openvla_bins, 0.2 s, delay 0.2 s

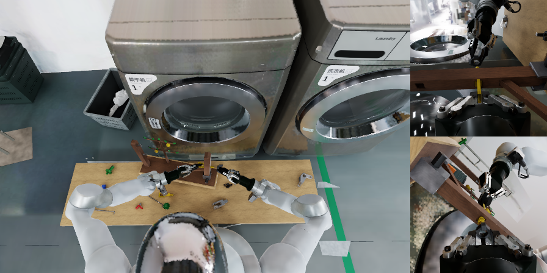R 72 167 1243, -89 -45 0, -14 28 -95, 25. L -24 147 1255, 92 -34 17, 1 47 88, 6. Camera 1491, -2 -47 -88

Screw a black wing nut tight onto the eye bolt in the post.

126 127 129 128 131 124 0 128 128 128 128 128 128 0
